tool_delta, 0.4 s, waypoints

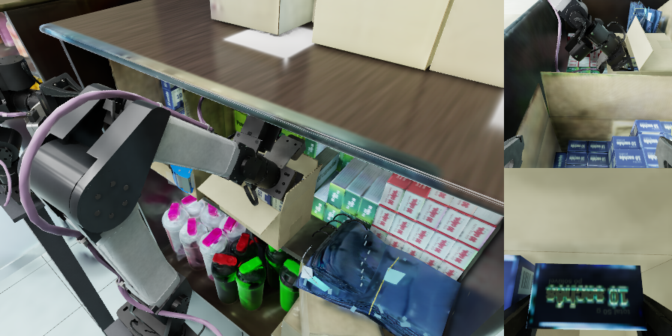R 69 497 534, 49 71 50, 74 -3 -67, 62. L -367 363 621, 94 0 -34, 0 100 -1, 88. Camera 611, -1 65 76, 100 1 0

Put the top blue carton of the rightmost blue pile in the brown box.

R500501503500498502496 L500500500500500500501
